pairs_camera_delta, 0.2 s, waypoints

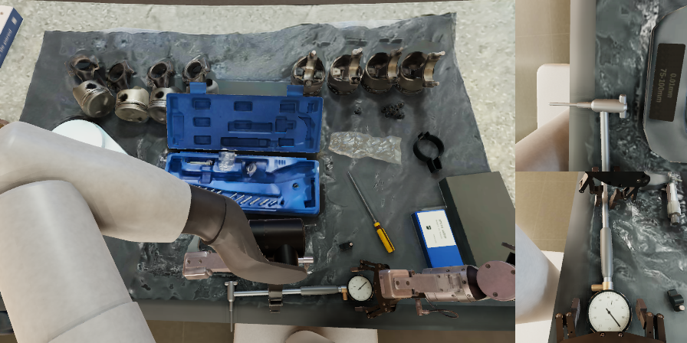R 213 242 702, -69 27 67, -2 -93 36, 70. L 33 249 709, 1 58 82, -3 -81 58, 19. Camera 767, 0 -36 -93

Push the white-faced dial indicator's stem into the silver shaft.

R: position x=+3 y=-7 z=-17 rotation rx=+0.1 ry=-0.4 rz=-0.4 grip=+1 | L: position x=+0 y=-12 z=-15 rotation rx=+0.0 ry=-0.1 rz=+0.0 grip=-1
